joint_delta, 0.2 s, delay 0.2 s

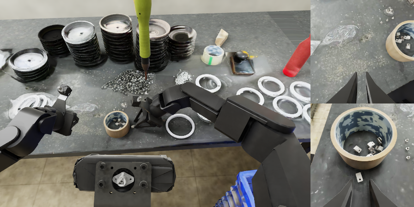R joints -59 18 75 -64 -48 54 27, 451 47 19, -12 72 -68, 99 17 1, 24. L joints 30 -56 -47 122 55 32 -59, 409 247 94, 58 -20 -79, -33 -94 0, 12. Camera 22 -28 665, 63 1 -78, 3 -100 0

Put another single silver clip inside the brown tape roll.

R504497496506501499499502 L500500500500500500500501
